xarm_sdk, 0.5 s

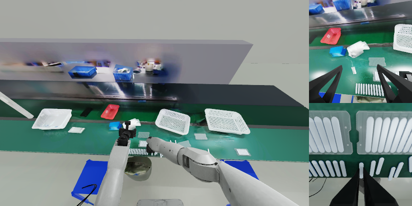R 503 81 15, -1 -1 -100, -4 -100 1, 9. L 604 280 250, 79 7 -61, -1 -99 -12, 90. Base. Camera 157 59 1012, 71 0 -70, 0 -100 0
right.set_servo_cartesian([503.0, 81.2, 15.2, 179.6, 0.4, -2.1])
right.set_gripper_position(87)
left.set_servo_cartesian([604.5, 279.8, 249.9, -168.6, -51.8, -9.6])
left.set_gripper_position(846)
base.move(0.0, 0.0, 0.0)

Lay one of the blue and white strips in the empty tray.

right.set_servo_cartesian([514.1, 42.6, 64.6, 180.4, 0.4, -0.1])
right.set_gripper_position(61)
left.set_servo_cartesian([604.5, 279.9, 249.9, -168.6, -51.9, -9.6])
left.set_gripper_position(844)
base.move(-0.1, 0.0, 0.0)
